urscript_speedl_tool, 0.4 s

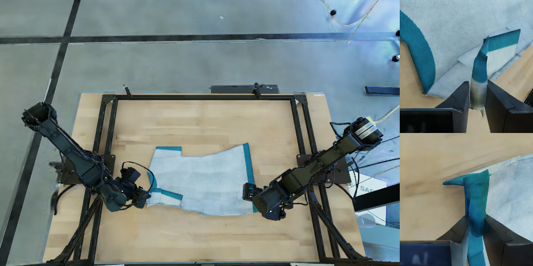R 237 968 159, -23 97 -3, -96 -23 16, 11. L -193 949 167, 66 75 -5, 67 -62 -41, 12. Camera 1049, 1 91 41, 100 -1 0

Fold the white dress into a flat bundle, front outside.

speedl(in_tool([0.003, -0.002, 0.012, 0.02, -0.03, -0.01]), a=5) # right
rq_move(255) # right
speedl(in_tool([-0.006, -0.006, 0.011, 0.01, -0.03, -0.04]), a=5) # left
rq_move(255) # left
